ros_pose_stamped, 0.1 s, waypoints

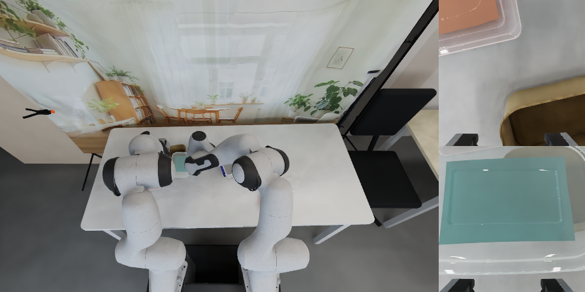R 520 139 98, 1 22 -98, 100 -2 1, 48. L 522 283 100, 4 -23 -97, 100 -1 5, 47. Camera -148 -40 1255, 57 2 -82, 2 -100 -1
right_pose: {position: {x: 0.5197, y: 0.1391, z: 0.0978}, orientation: {x: -0.710, y: -0.696, z: -0.082, w: 0.072}}
right_gripper: {position: 0.0478}
left_pose: {position: {x: 0.5219, y: 0.2826, z: 0.1005}, orientation: {x: 0.708, y: 0.696, z: -0.067, w: 0.098}}
left_gripper: {position: 0.0471}

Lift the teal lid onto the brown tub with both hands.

right_pose: {position: {x: 0.5637, y: 0.1657, z: 0.0998}, orientation: {x: -0.669, y: -0.733, z: -0.081, w: 0.092}}
right_gripper: {position: 0.0502}
left_pose: {position: {x: 0.5497, y: 0.2865, z: 0.0995}, orientation: {x: 0.668, y: 0.733, z: -0.086, w: 0.096}}
left_gripper: {position: 0.0481}
